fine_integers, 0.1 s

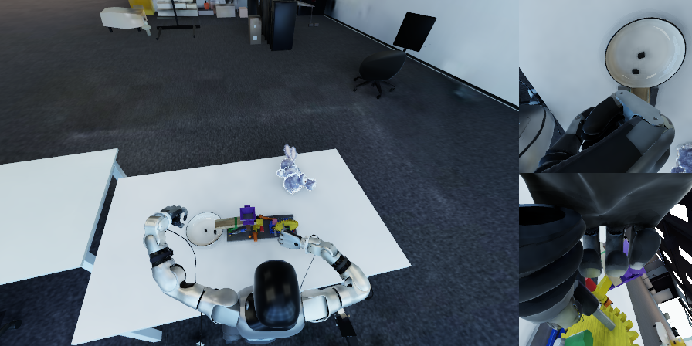R 296 -94 110, 71 5 -70, 6 -100 -1, 15, tips 7 -82 133, 7 -110 131, 13 -77 86, 27 -80 86, 39 -82 70. L 307 321 229, -9 -33 -94, 100 -5 -7, 15, tips 9 78 132, 5 106 131, 10 78 86, 25 81 82, 38 84 71. Camera -129 50 1011, 66 -4 -75, -4 -100 2
29619,-9383,10980,-28709,-824,-12001,1523,740,-8219,13272,661,-10995,13107,1295,-7662,8641,2747,-7952,8614,3944,-8232,7013,30651,32139,22860,21070,20274,-4429,1538,917,7826,13181,494,10644,13091,1028,7798,8555,2459,8067,8159,3825,8398,7087

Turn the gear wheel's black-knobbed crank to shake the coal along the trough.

29922,-13307,11396,-28648,-609,-11832,0,734,-8201,13280,661,-10996,13108,1293,-7664,8632,2751,-7951,8631,3944,-8232,7013,30652,32138,22861,21076,20270,-4426,1815,930,7882,13153,501,10591,13069,1024,7800,8543,2459,8067,8158,3823,8401,7077
